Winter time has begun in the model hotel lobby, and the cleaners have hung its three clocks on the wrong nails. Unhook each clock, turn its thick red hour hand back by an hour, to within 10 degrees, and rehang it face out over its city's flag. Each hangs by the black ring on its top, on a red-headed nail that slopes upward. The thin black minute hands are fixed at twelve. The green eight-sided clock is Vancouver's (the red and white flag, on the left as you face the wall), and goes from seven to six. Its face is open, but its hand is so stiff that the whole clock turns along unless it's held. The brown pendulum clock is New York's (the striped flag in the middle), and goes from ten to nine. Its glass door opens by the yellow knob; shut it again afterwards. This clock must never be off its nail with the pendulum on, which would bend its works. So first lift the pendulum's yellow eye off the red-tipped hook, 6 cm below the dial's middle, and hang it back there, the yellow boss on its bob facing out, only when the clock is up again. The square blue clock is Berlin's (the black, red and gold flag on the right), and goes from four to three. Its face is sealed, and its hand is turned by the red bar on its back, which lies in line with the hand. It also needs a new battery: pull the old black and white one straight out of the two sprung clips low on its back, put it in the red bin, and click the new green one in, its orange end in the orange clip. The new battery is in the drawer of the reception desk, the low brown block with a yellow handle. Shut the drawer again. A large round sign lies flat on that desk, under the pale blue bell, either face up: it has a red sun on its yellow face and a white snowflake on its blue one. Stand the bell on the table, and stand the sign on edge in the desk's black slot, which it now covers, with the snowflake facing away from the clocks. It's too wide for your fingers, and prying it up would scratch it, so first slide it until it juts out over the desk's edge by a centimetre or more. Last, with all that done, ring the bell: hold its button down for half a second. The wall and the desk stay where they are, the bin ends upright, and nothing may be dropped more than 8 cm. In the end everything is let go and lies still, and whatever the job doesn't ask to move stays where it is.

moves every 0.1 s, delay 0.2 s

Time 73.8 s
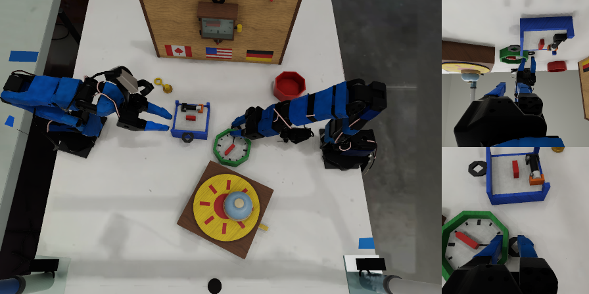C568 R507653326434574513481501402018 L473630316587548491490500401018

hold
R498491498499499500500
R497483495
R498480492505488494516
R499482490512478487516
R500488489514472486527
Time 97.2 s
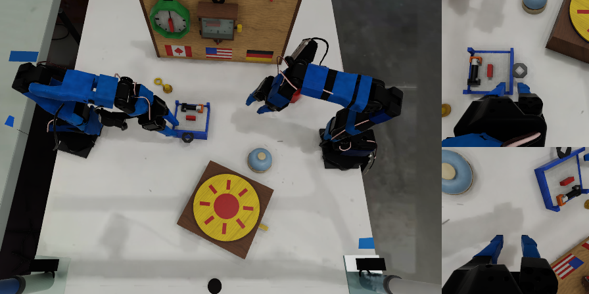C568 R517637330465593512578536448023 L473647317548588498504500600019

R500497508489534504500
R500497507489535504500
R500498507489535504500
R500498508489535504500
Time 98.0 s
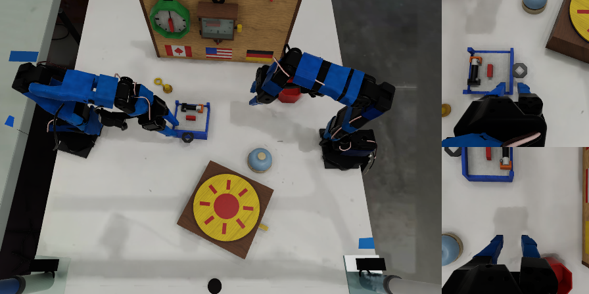C568 R517635337469594515488512401023 L473647317548588498504500600019

hold
hold
L501505502500499500500
L501510504
L500513503
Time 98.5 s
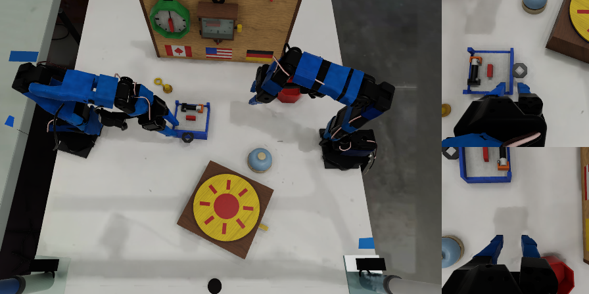C568 R517635337469594515486511402023 L474648317548588498504500600019

L500513502
L500509497499500501495
L499505493499501501495
L499502495499501501483
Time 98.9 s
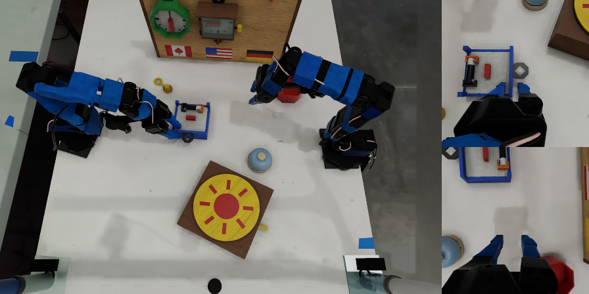C568 R517635337469594515486511402023 L474652317548587498505500600018

L499502499500500501486
L500502500500499501494
L499502500500499501495
L499501500500499501495
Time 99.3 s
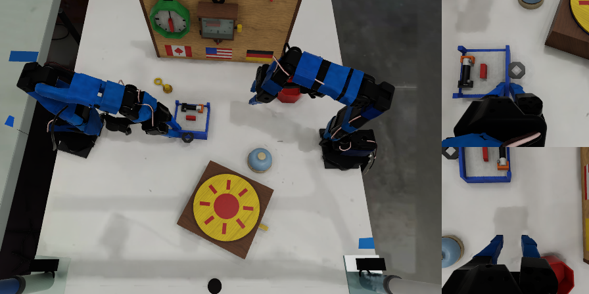C568 R517635337469594515486511402023 L474652316548587497507500600006

L499502500500499501495
L506492500
L512482499500500499495
L525485498
L538490497500500496495
L543491496500500496495
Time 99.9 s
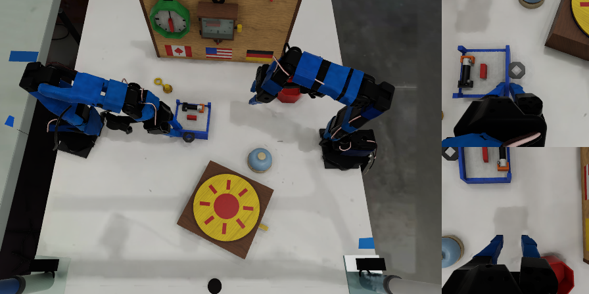C568 R517635337469594515486511402023 L476651316545589497507500600006

L543490496500500496495
L542490496500500496495
L542490496500500495495
L530496497499500495495
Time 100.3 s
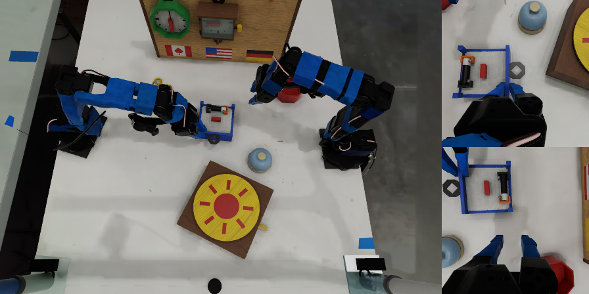C568 R517635337469594515486511402023 L492651315544590496507500600006

L519503498499500495495
L509505500500500497495
L504504500
L502503500
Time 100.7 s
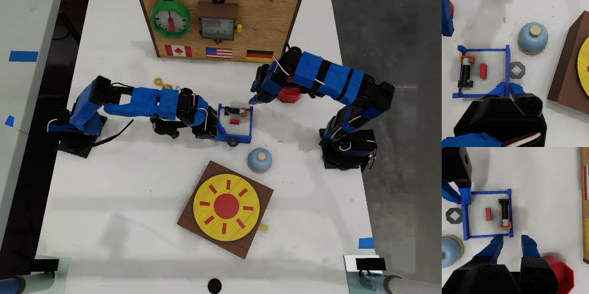C568 R517635337469594515486511402023 L502652314547588496507501600006

L500502500
hold
hold
hold
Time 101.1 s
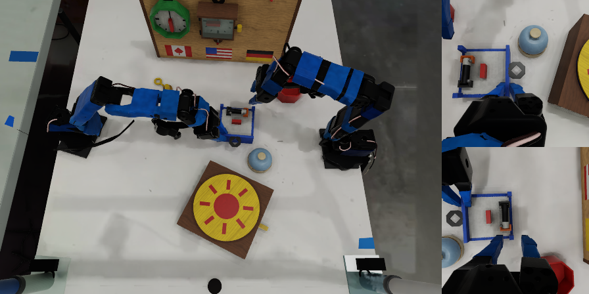C568 R517635337469594515486511402023 L503652314549587496507501600006

R488514498498498496500
R477528495496496492500
R479529495497496494500
R484523496498497497500
R492511497
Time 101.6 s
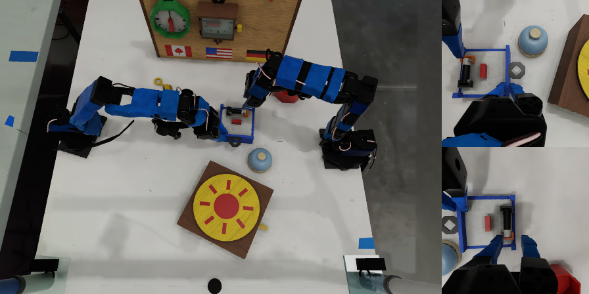C568 R513642337477597510490508401023 L503652314549587496507501600006

R496502497
R497499497
R497499497
R497499498
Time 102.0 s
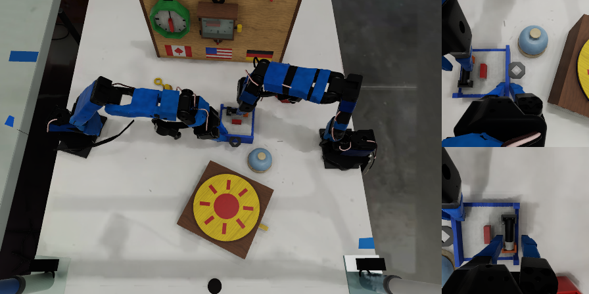C568 R510647337480598509491507401023 L503652314549587496507501600006

R497498498
R499499499
hold
hold
hold
